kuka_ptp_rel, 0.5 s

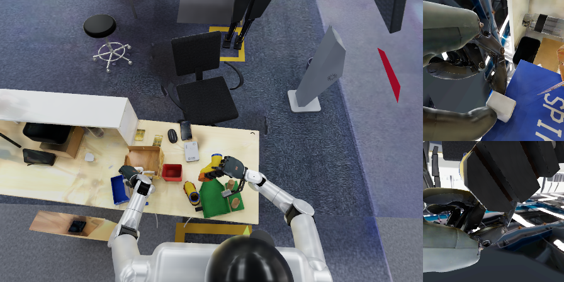R joints -53 -13 71 -65 40 -29 -29, 440 -5 262, 44 68 -59, 1 65 76, 54, tips 23 86 132, 2 163 142, -23 94 76, -48 99 82, -69 120 74. L joints -26 27 -24 -69 -80 -50 35, 430 493 124, -23 76 -61, -95 -31 -3, 15, tips 20 -66 81, 8 -130 135, -18 -101 65, -33 -120 76, -54 -128 64. Camera 46 55 1357, 45 -2 -89, -1 -100 2

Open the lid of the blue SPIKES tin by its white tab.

R: GRIP(5.1)
R: SET_thumb({thumb_x -0.1, thumb_y 0.9, thumb_z -0.1})
L: PTP_REL {A1 1.19, A2 0.71, A3 0.47, A4 -1.46, A5 0.20, A6 -0.21, A7 -0.04}
L: GRIP(0.0)
